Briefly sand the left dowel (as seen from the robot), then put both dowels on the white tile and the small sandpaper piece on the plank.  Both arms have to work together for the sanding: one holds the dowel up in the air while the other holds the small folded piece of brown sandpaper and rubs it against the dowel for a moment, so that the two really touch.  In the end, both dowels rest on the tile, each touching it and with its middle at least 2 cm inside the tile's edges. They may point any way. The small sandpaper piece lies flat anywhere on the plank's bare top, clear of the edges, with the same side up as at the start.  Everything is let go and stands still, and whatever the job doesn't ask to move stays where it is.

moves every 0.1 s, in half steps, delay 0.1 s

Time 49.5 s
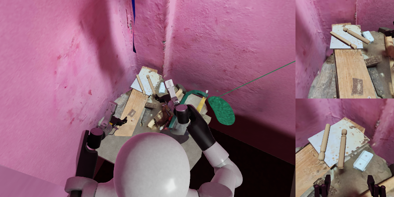C562 R528782406470557576593499538069e595754293 L469787373534562571590500457069e430770254

R499502498
hold
hold
hold
hold
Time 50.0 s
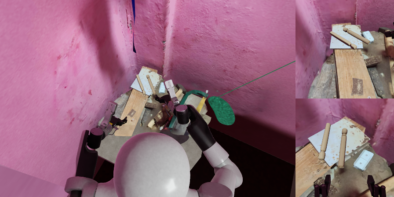C562 R528782406470557576593499538069e595754293 L469787373534562571590500457069e430770254

hold
hold
hold
hold
hold
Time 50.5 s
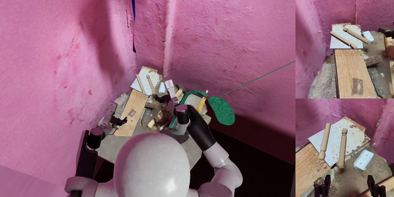C562 R528782406470557576593499538069e595754293 L469787373534562571590500457069e430770254

hold
hold
hold
hold
hold
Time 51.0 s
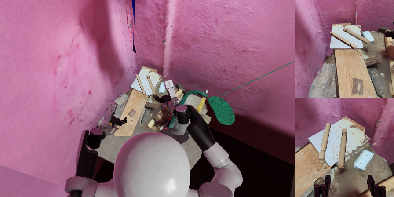C562 R528782406470557576593499538069e595754293 L469787373534562571590500457069e430770254

done
